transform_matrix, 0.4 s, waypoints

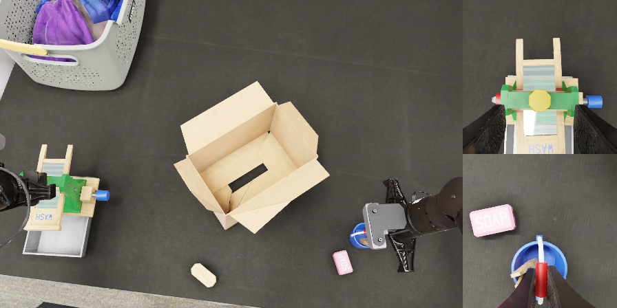R 262 -265 71, -4 30 -95, 99 14 0, 7. L 249 354 209, 49 3 -87, 7 -100 1, 51. Camera 85 -12 854, 36 4 -93, 12 -99 0
right matrix: -0.131 0.991 -0.041 0.262 0.943 0.137 0.304 -0.265 0.307 0.001 -0.952 0.071; gripper: 0.007
left matrix: 0.871 0.066 0.487 0.249 0.060 -0.998 0.027 0.354 0.488 0.006 -0.873 0.209; gripper: 0.051

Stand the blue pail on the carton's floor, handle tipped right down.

right matrix: -0.093 0.994 0.052 0.262 0.944 0.072 0.322 -0.258 0.317 0.079 -0.945 0.143; gripper: 0.000
left matrix: 0.871 0.065 0.488 0.249 0.060 -0.998 0.026 0.355 0.488 0.006 -0.873 0.209; gripper: 0.052
